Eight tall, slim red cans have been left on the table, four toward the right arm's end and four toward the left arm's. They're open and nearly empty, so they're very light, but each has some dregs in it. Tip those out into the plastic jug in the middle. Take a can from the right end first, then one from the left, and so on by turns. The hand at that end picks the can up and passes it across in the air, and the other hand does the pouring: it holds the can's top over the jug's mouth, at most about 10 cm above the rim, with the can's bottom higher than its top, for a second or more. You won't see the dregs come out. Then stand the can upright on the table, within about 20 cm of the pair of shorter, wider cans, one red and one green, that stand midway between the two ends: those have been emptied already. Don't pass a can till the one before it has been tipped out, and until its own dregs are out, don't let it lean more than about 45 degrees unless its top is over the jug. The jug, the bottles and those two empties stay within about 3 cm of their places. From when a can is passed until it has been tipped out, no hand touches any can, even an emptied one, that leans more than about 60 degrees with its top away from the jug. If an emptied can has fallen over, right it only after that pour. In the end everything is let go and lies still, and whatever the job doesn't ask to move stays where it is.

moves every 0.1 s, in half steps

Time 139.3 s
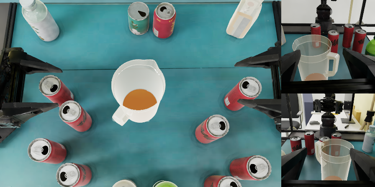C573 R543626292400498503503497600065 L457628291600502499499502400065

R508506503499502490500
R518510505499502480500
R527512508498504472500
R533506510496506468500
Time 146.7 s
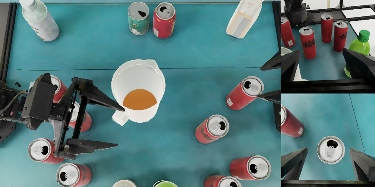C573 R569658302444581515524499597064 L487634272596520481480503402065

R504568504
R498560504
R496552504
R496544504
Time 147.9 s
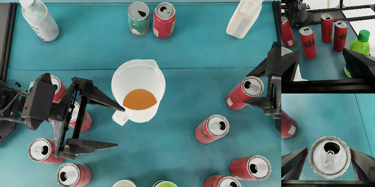C573 R567673303443581515524499597061 L487634272596520481480503402065

R504514500500502500483
R506510500500502500489
R506510498500500498493
R506510496500500496493
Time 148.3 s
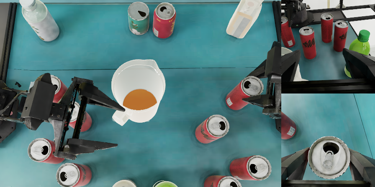C573 R566673303443581516526499597055 L487634272596520481480503402065

R506512496498500496493
R506510496
R506510498
R506508500
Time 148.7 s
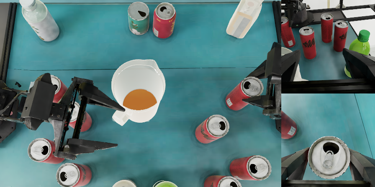C573 R566673303443580515525499597055 L487634272596520481480503402065

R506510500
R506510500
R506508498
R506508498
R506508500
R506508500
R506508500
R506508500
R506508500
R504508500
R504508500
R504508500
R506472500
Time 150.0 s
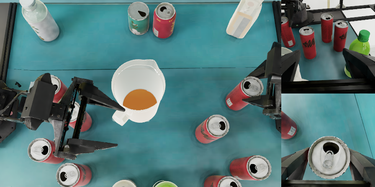C573 R567673302443581515525499597055 L487634272596520481480503402065

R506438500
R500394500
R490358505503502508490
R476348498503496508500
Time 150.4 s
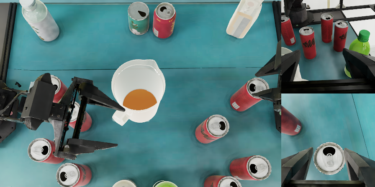C573 R568659302447583514525499597046 L487634272596520481480503402065

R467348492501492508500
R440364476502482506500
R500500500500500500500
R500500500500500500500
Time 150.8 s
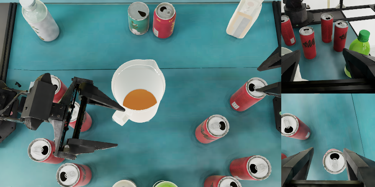C573 R565648300447584512521500598045 L487634272596520481480503402065

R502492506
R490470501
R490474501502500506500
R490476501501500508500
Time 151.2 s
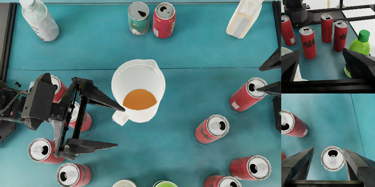C573 R565648301449585512522500598045 L487634272596520481480503402065

R490476501501500508500
R502492502503500510520
R514514503503502510520
R528540504503504508512
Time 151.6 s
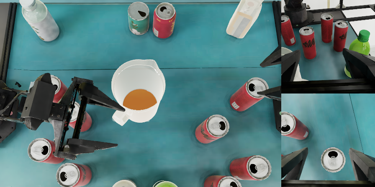C573 R566649301445582513522500598063 L487634272596520481480503402065

R534554506504506506500
R528564506502506504500
R520566507502504504500
R508568507
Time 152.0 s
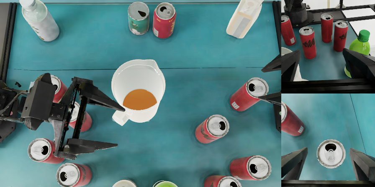C573 R570659301442580515524499597064 L487634272596520481480503402065

R502564506
R500548504
R500542504
R500538504
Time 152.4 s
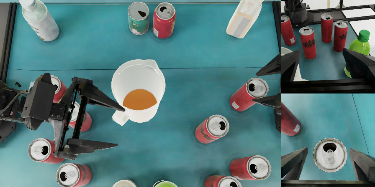C573 R570666301442580515524499597064 L487634272596520481480503402065

R500536504
R500532504
R502526502
R502524502
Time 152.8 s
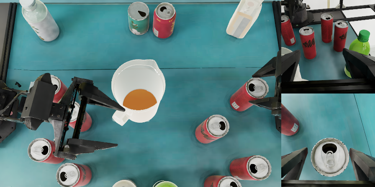C573 R569670302442580515524499597064 L487634272596520481480503402065

R502524502
R502524502
R502524502
R502518502
